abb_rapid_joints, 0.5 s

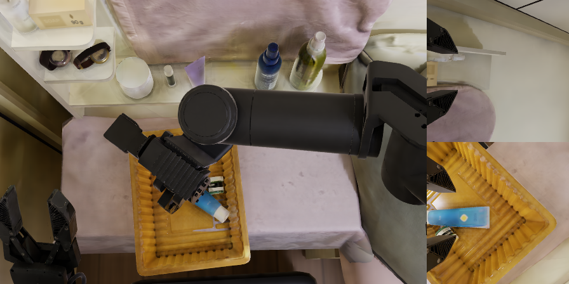R joints -73 -11 94 -89 -141 58 -70, 308 58 87, 3 1 -100, 78 -63 2, 62. L joints 32 33 -13 -99 -18 -77 46, 255 244 345, 68 -8 72, -12 -99 0, 55. Camera 165 -4 950, 25 1 -97, -2 -100 -2
T_ROB_R: MoveAbsJ [-73.0,-10.8,94.0,-88.8,-141.1,58.3,-70.4], vmax, fine, tool0;
T_ROB_R: g_MoveTo 61.9;
T_ROB_L: MoveAbsJ [32.1,32.7,-12.6,-98.9,-18.0,-76.7,45.6], vmax, fine, tool0;
T_ROB_L: g_MoveTo 54.6;

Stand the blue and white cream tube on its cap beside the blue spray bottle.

T_ROB_R: MoveAbsJ [-68.1,-8.2,95.3,-81.8,-129.9,59.4,-61.9], vmax, fine, tool0;
T_ROB_R: g_MoveTo 57.6;
T_ROB_L: g_MoveTo 54.3;
